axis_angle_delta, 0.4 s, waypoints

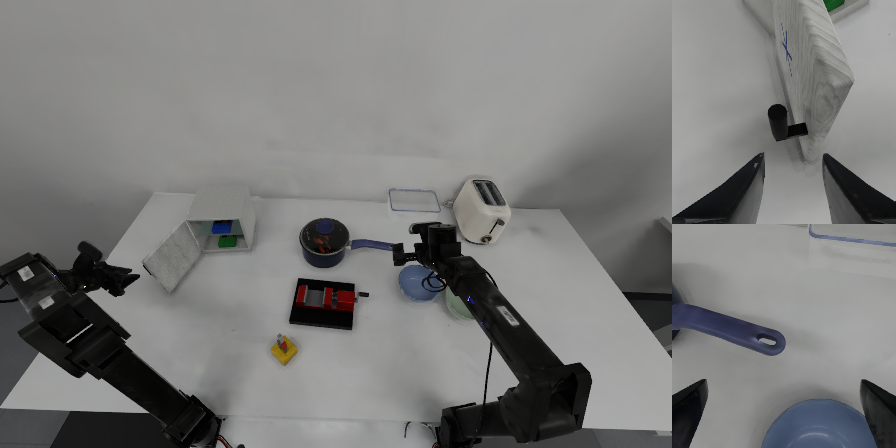R 426 -225 184, 74 13 -66, 18 -98 0, 87. L 324 568 147, 64 -32 -70, -47 -88 -2, 33. Camera -80 8 824, 68 -1 -73, 3 -100 3

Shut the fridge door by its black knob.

right position: 0.0 0.0 0.0; gripper: 8.8
left position: 1.5 1.1 0.3; rotation: -0.41 0.62 -0.67 2.6; gripper: 3.2
